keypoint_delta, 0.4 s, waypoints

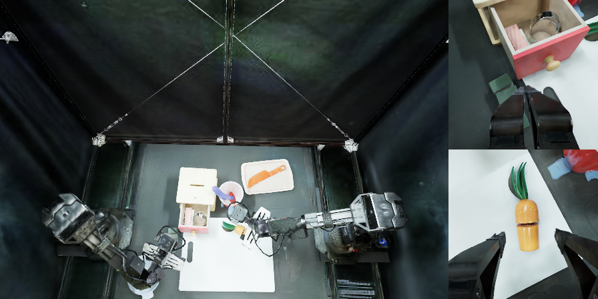R 102 1142 219, -33 93 15, 49 3 87, 57. L -170 1134 176, 30 65 70, 91 3 -41, 0. Camera 1232, 1 90 44, 100 -1 0

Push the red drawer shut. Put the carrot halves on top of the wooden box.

R501508497504504496507501505 L524514501500502498499503497
